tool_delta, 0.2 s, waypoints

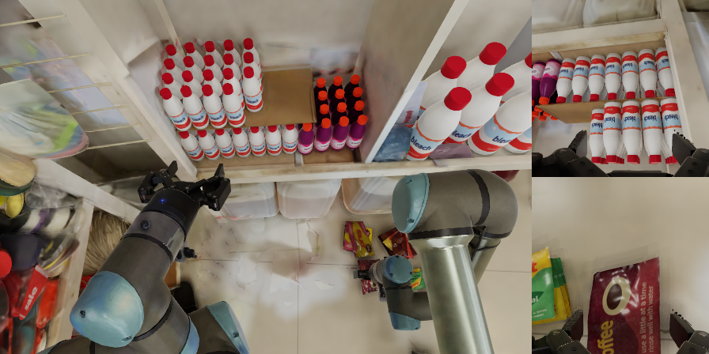R 311 1210 70, 0 100 0, -100 0 1, 87. L -167 523 233, 11 54 84, -99 1 13, 88. Camera 1253, -6 93 37, 100 7 0

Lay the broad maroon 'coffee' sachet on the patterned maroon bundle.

R500500474500500500501 L500500500500500500501
